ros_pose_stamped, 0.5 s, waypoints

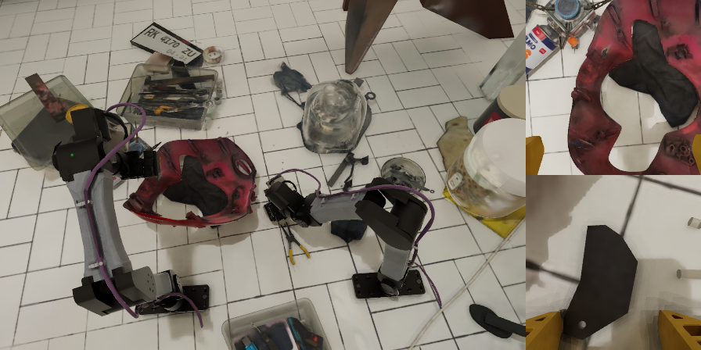R 283 -15 17, 55 25 -80, 42 -91 1, 59. L 274 359 310, 46 1 -89, 3 -100 0, 93. Camera -164 49 984, 50 -2 -87, -7 -100 -2
right_pose: {position: {x: 0.2826, y: -0.0155, z: 0.0173}, orientation: {x: -0.925, y: -0.206, z: -0.312, w: 0.064}}
right_gripper: {position: 0.0591}
left_pose: {position: {x: 0.2740, y: 0.3592, z: 0.3098}, orientation: {x: -0.971, y: -0.016, z: -0.239, w: 0.003}}
left_gripper: {position: 0.0930}

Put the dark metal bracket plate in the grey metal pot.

right_pose: {position: {x: 0.2885, y: -0.0102, z: 0.0120}, orientation: {x: -0.927, y: -0.208, z: -0.307, w: 0.060}}
right_gripper: {position: 0.0586}
left_pose: {position: {x: 0.2739, y: 0.3592, z: 0.3099}, orientation: {x: -0.971, y: -0.015, z: -0.239, w: 0.003}}
